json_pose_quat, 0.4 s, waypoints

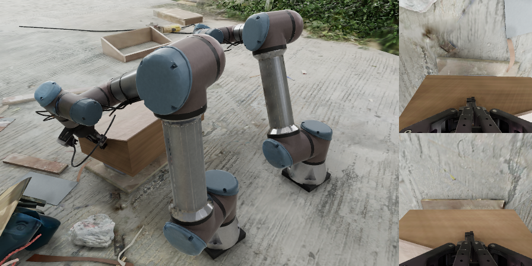R 630 -91 186, -15 47 -87, -95 -32 -1, 0. L 448 409 185, 15 -46 -87, 94 33 -1, 0. Camera -504 709 845, 66 -52 -54, -61 -79 1
{"right": {"position": [0.630, -0.091, 0.186], "rotation": [0.151, -0.786, 0.563, 0.205], "gripper": 0.000}, "left": {"position": [0.448, 0.409, 0.185], "rotation": [0.202, 0.558, 0.791, -0.151], "gripper": 0.000}}

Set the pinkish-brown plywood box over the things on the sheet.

{"right": {"position": [0.630, -0.088, 0.161], "rotation": [0.154, -0.786, 0.562, 0.207]}, "left": {"position": [0.450, 0.405, 0.161], "rotation": [0.206, 0.559, 0.789, -0.153], "gripper": 0.001}}
